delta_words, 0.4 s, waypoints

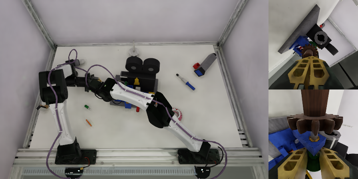R -90 874 515, 27 70 66, 10 -71 70, 24. L -203 874 542, 98 18 4, 10 -73 68, 0. Camera 966, -2 87 49, 100 2 0

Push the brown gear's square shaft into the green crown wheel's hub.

R left 2 down 1 away 1 tipleft 1 close 24 L left 1 down 9 near 4 tipnear 2 cw 1
